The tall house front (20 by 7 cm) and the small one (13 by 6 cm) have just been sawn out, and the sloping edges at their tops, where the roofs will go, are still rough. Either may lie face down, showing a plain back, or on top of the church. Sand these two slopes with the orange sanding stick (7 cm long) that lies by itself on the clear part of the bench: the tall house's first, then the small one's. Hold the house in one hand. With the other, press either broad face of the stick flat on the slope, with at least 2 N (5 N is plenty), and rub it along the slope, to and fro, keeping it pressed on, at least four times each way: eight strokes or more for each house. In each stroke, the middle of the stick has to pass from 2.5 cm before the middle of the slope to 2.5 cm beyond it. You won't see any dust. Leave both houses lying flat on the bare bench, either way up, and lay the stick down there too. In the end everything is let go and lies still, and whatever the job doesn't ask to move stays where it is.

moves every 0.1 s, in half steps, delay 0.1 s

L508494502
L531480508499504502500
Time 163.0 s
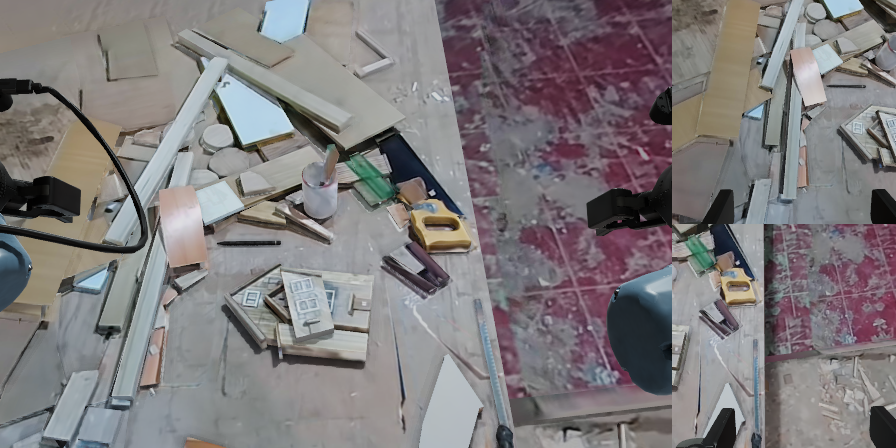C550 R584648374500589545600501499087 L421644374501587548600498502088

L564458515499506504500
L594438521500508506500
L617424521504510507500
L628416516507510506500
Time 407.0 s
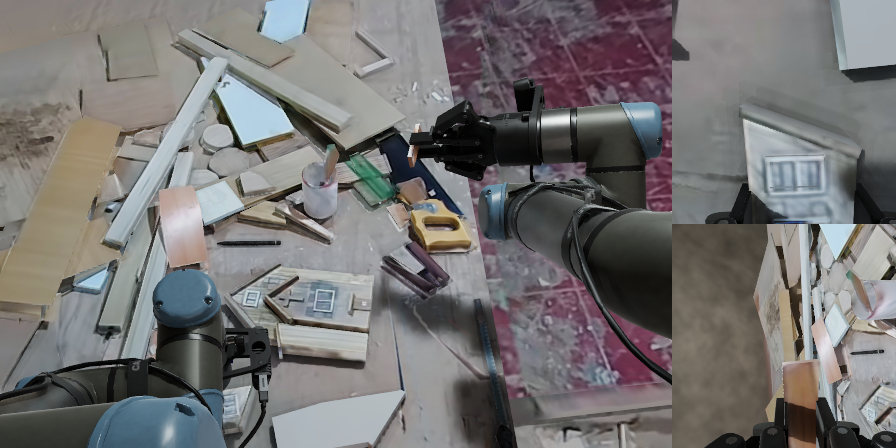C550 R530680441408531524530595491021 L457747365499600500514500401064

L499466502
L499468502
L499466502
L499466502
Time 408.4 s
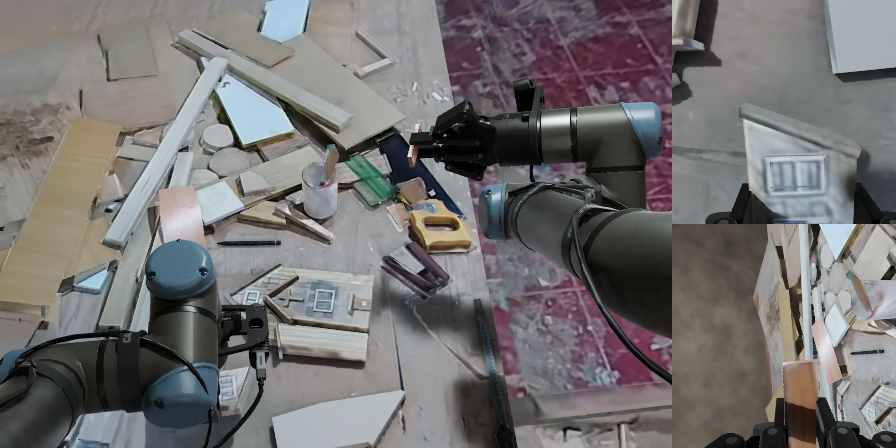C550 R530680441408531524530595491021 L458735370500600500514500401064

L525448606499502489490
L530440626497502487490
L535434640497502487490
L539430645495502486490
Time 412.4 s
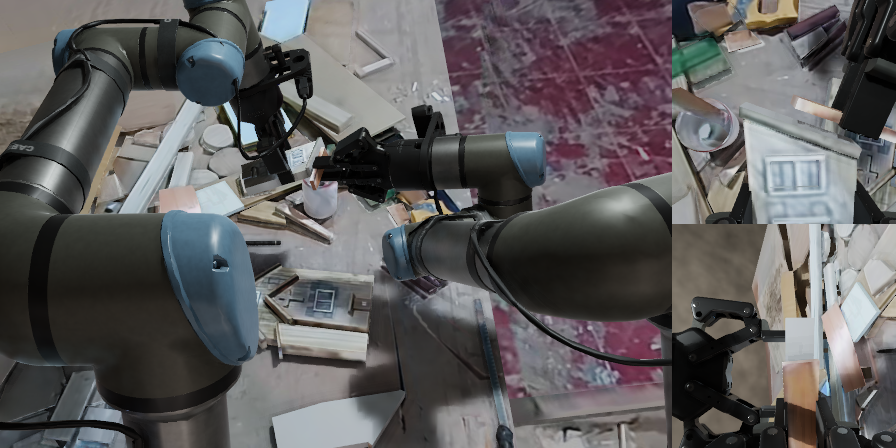C550 R493692439408530525529596493021 L484698445528596492508489401064

R485508502
R491504504
R493502502
hold
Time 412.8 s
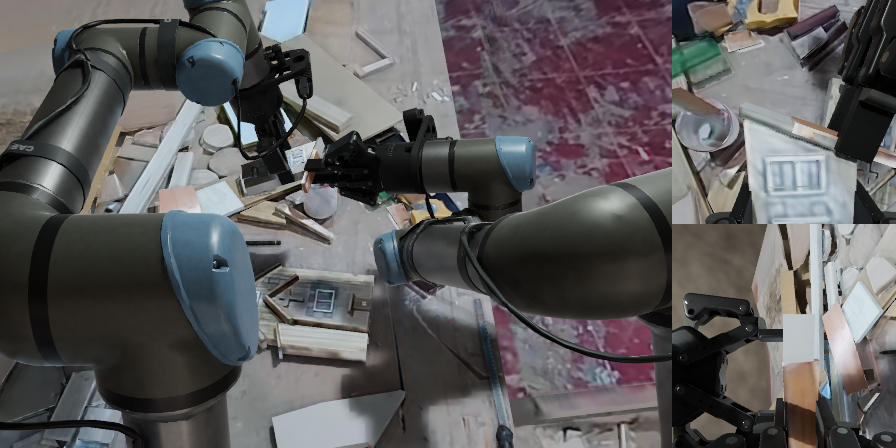C550 R491693440408530525529595493021 L484698445528596492508489401064

R498500501
R498500501
hold
R499500504
R500500506
R502502509
R502502509
R501502511
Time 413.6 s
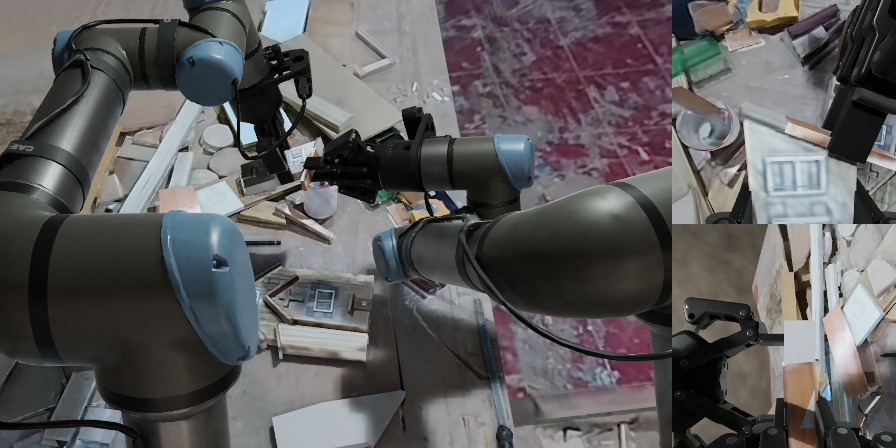C550 R491693441408530525529596493021 L483698445527596492508490401064

R503502511
R503502511
R503502511
R501500511
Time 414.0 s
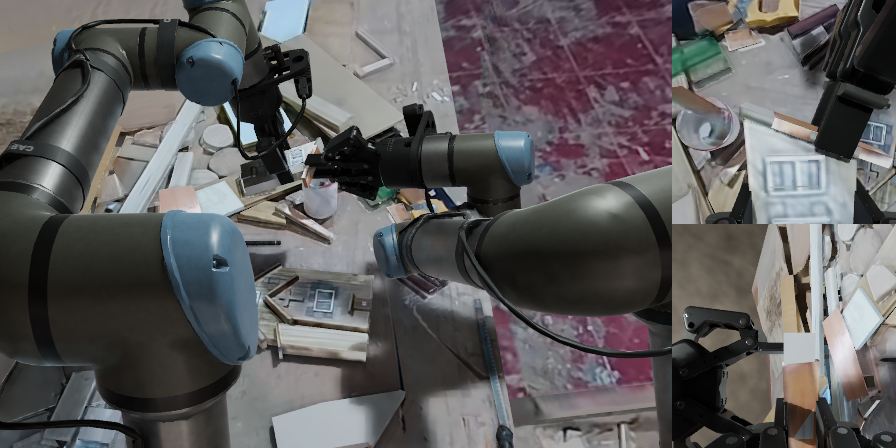C550 R492693443408530525529596493021 L483698445527596492508490401064

R503500511
R504502509
R504502509
R502502509
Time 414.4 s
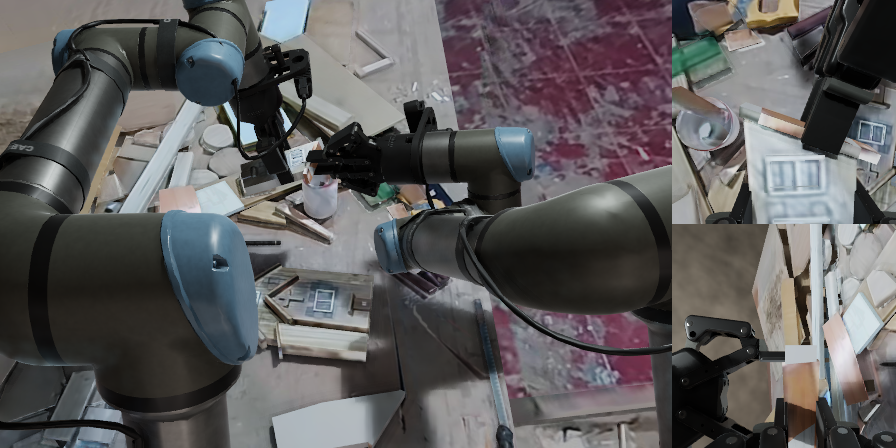C550 R492693445408530525529596493021 L483698445528596492508489401064

R501500511
R503500511
R503502511
R503502511
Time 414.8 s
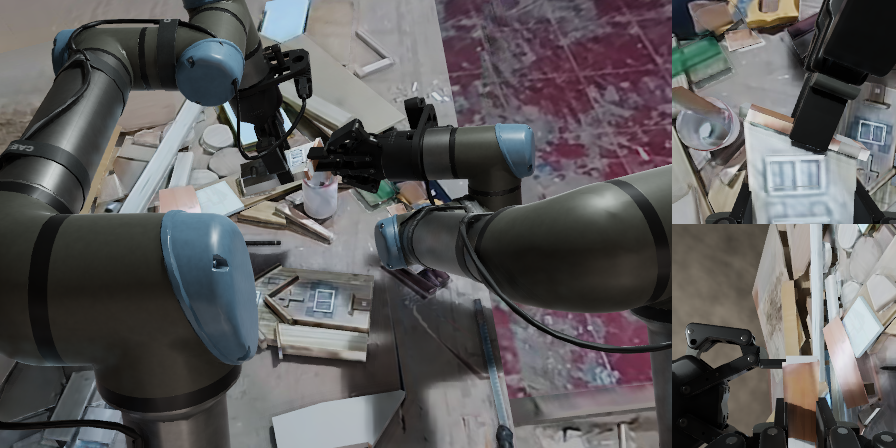C550 R492693447408530525529596493021 L483698445528596492508489401064

R501502511
R503502511
R503502511
R503502511
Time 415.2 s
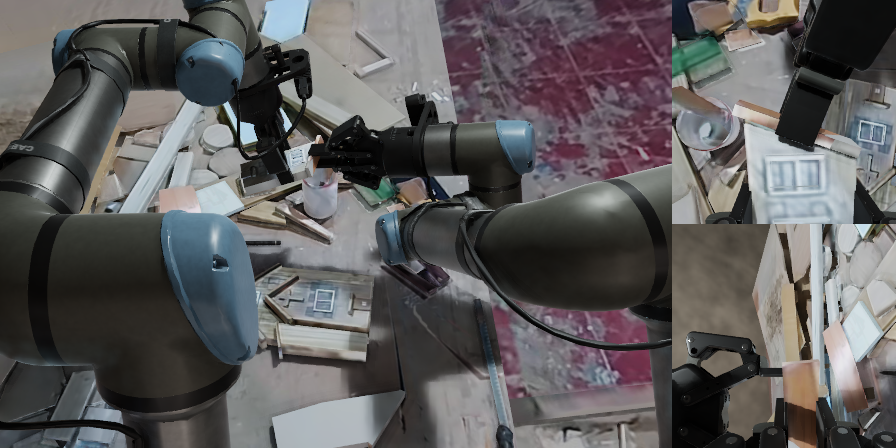C550 R493693449408530525529596493021 L483698445528596492508489401064

R502502509
R502502509
R502502509
R503502511
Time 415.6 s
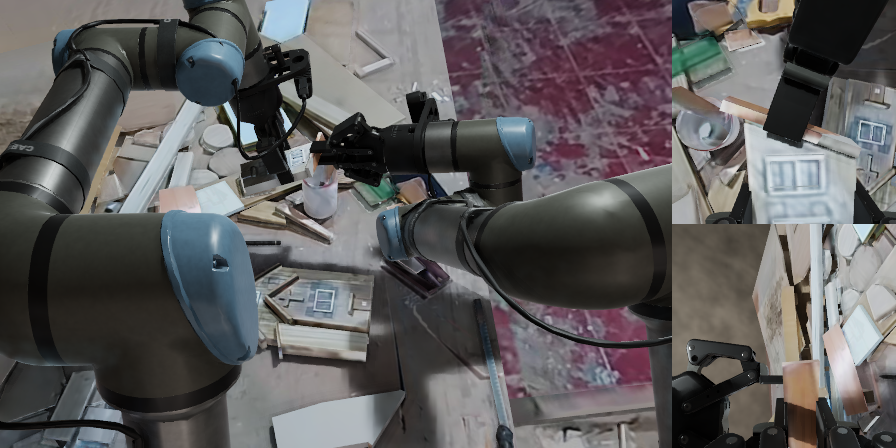C550 R493693450408530525529596493021 L483698445528596492508489401064

R502502509
R502502507
R500502506
R502502507
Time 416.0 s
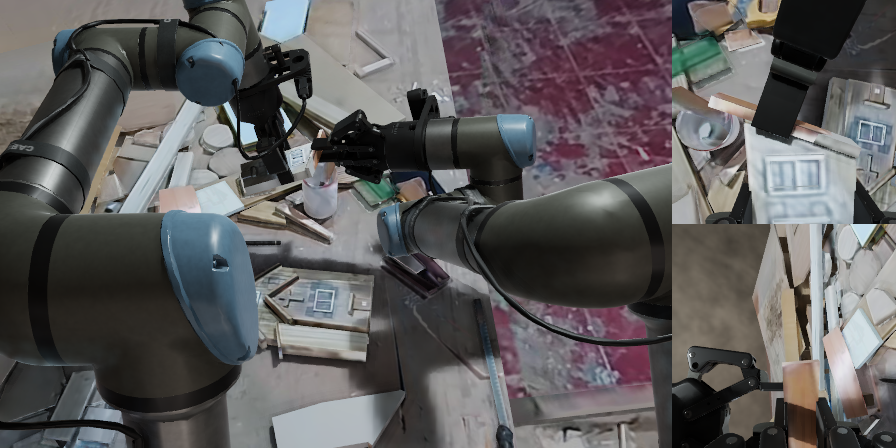C550 R494693451408530525529596493021 L483698445528596492508489401064

R502502507
R501502504
R501502504
R500502506
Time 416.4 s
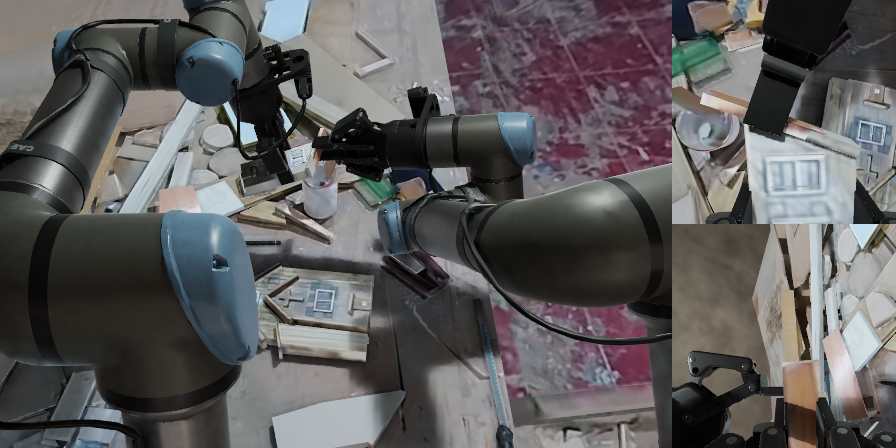C550 R494693452408530525529596493021 L483698445528596492508489401064

R502502507
R502502507
R500502506
R500502506
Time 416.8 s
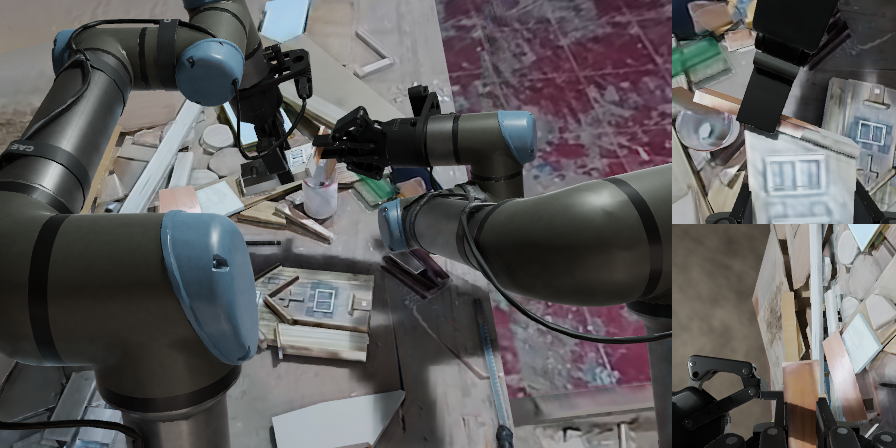C550 R494693453408530525529596493021 L484698445528596492508489401064

R501502504
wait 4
R499500496500502500490
R496500491502504501490
R495500486
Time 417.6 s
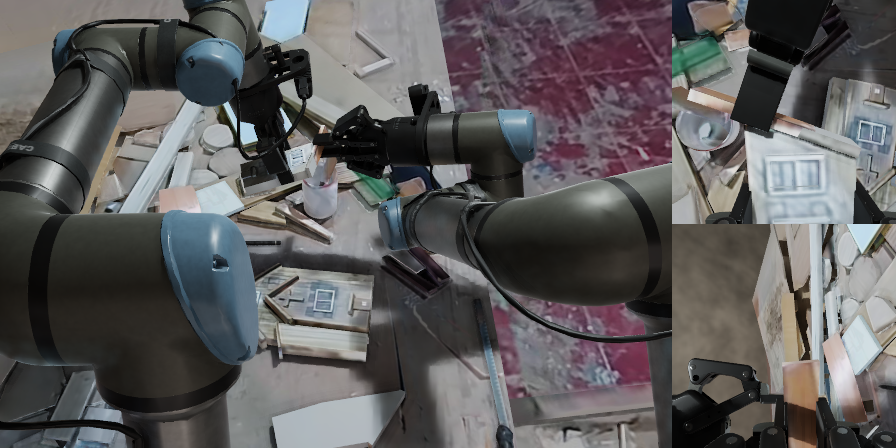C550 R494693454408529526529596493021 L484699445528596492508489401064

R493498486
R494498484
R492498483
R492498483
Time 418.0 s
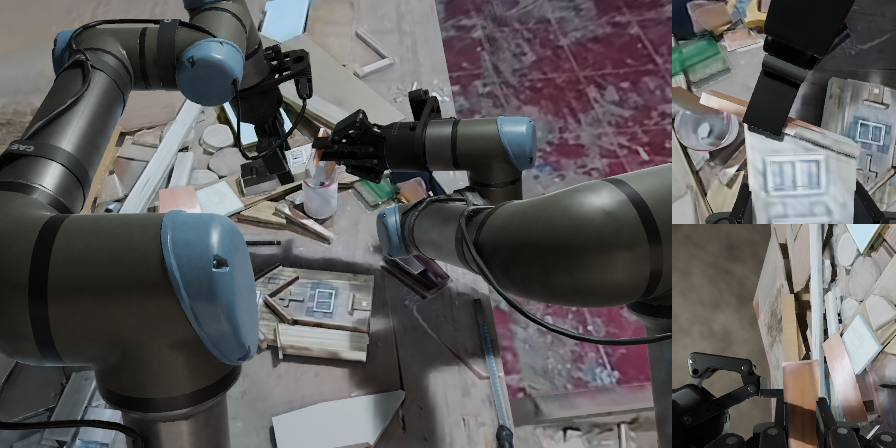C550 R494693451408529527528596493021 L484699445527596492508489401064

R494498484
R492498483
R493498481
R494498484
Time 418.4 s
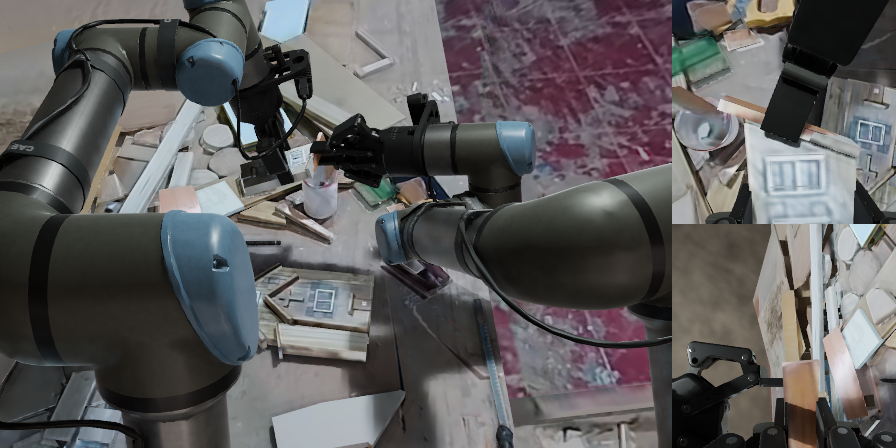C550 R493693449408529527528596493021 L483699445527596492508489401064

R495500482
R494500484
R492498483
R492498483
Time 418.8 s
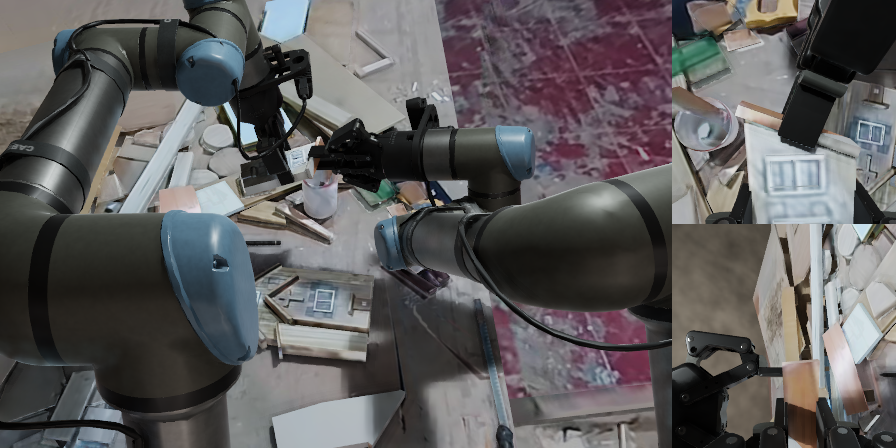C550 R493693447408529527528596493021 L484699445528596492508489401064

R492498483
R493498481
R492498483
R494498484
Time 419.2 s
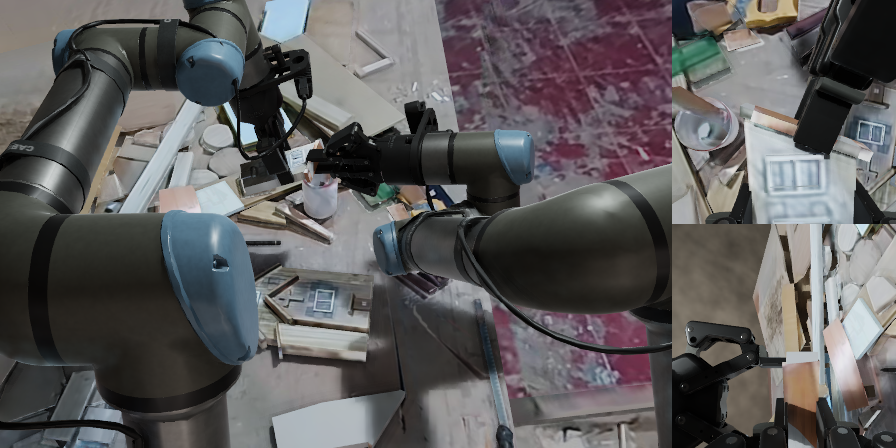C550 R492693445408529527528596493021 L483699445528596492508489401064

R493500486
R493500486
R495500488
R495498488
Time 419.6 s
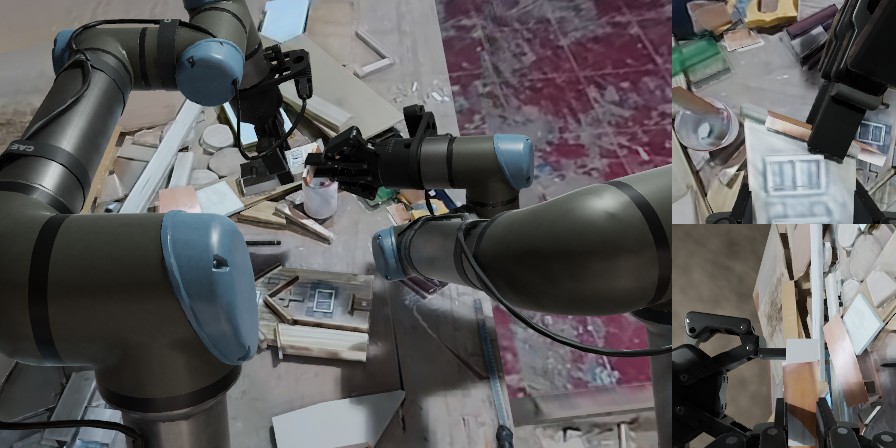C550 R491693443408529527528596493021 L484699445528596492508489401064

R495498488
R495498488
R494498490
R494498490
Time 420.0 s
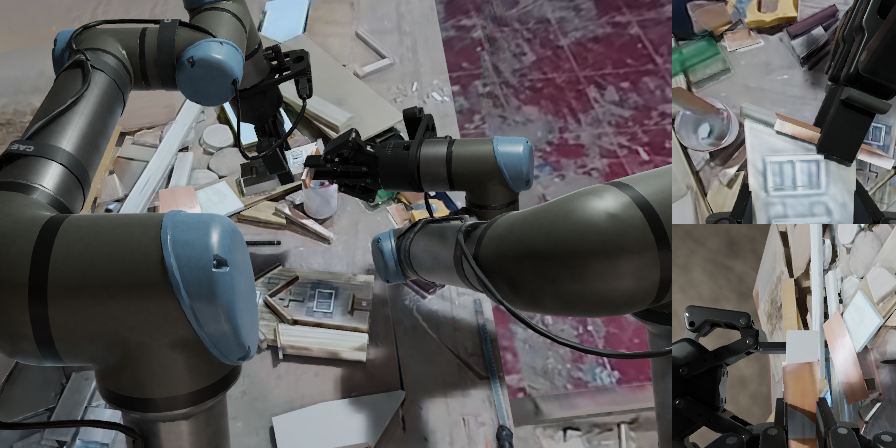C550 R491693442408529527528596493021 L484699445528596492508489401064

R494498490
R494498490
R494500490
R494500490
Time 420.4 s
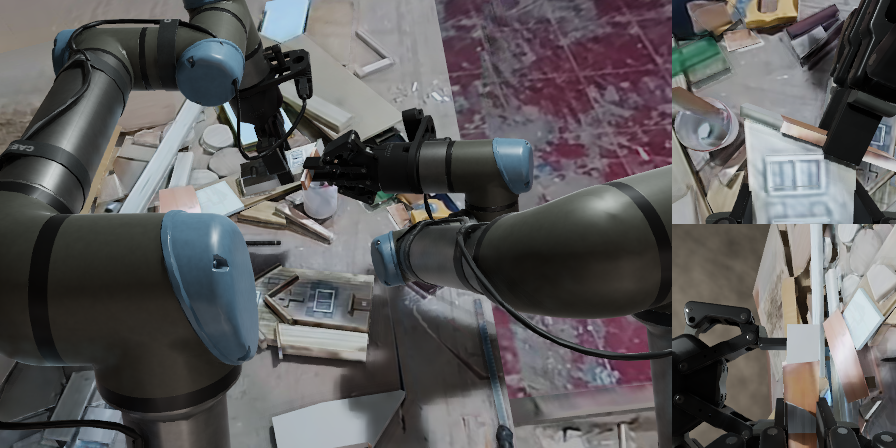C550 R491693441408529527528596493021 L484699445528596492508489401064

R495500488
R495498488
R494498490
R496498493
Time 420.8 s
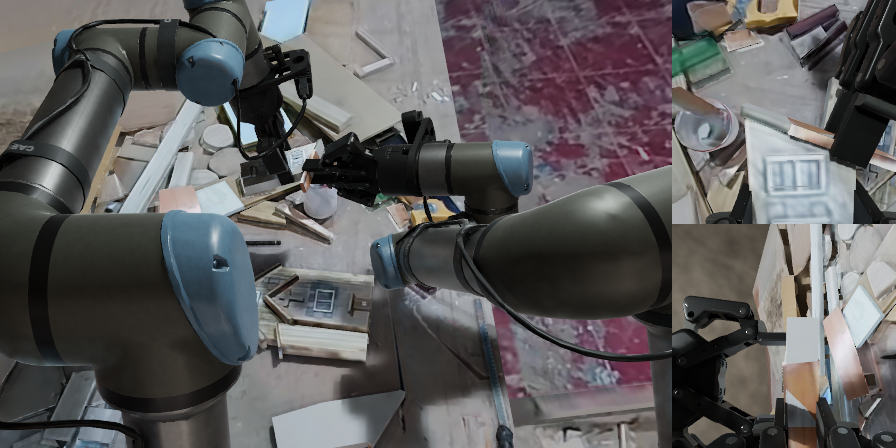C550 R491693440408529527528596493021 L484699445528596492508489401064

R495498495
R497498495
R497498495
R497498495
R497498495
R497498495
R497498495
R497498495
R497498495
R497498495
R497498495
R497498495
R497498495
R498500499499498502490
R501500502501498504490
R502502507
R502504509
R503504511
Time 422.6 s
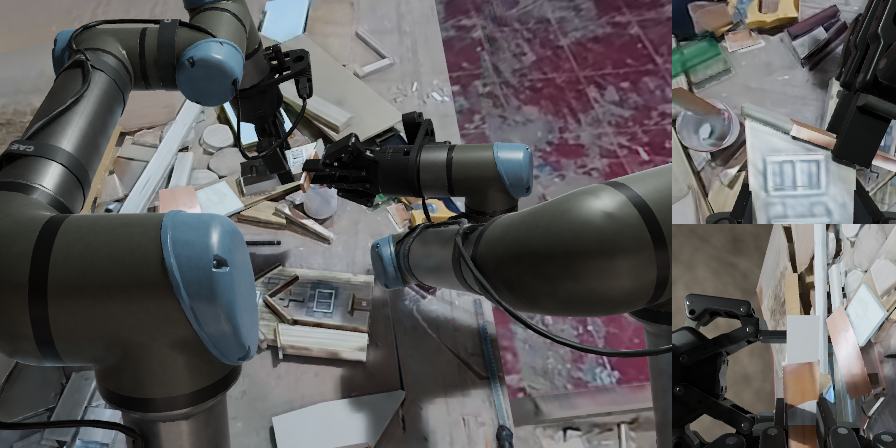C550 R491693440407527526527596494021 L484698445528596492508490401064

R504504509
R503504511
R504502509
R503502511
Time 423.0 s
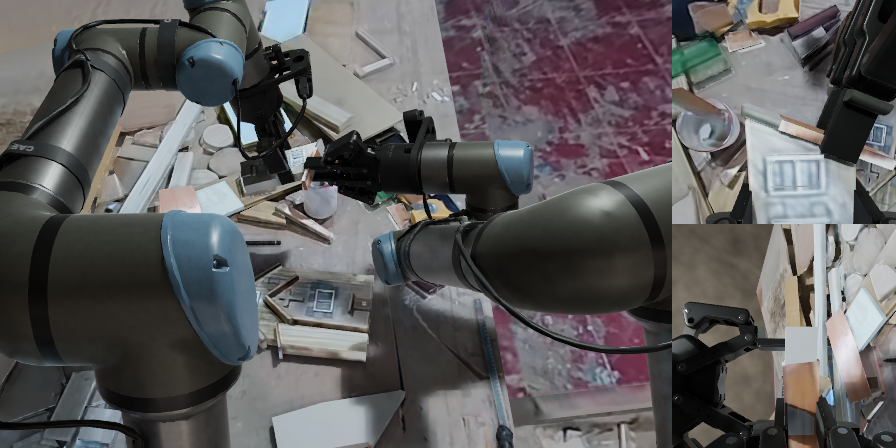C550 R491694442407527526527596494021 L484698445528596492508490401064

R504502509
R501502511
R501502511
R501502511
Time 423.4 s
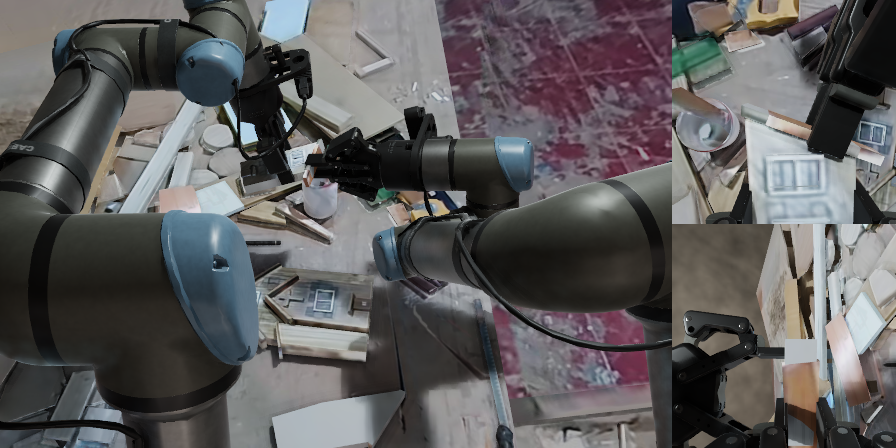C550 R492694444407527526527596494021 L484698445528596492508490401064

R503502511
R503502511
R503502511
R502502509
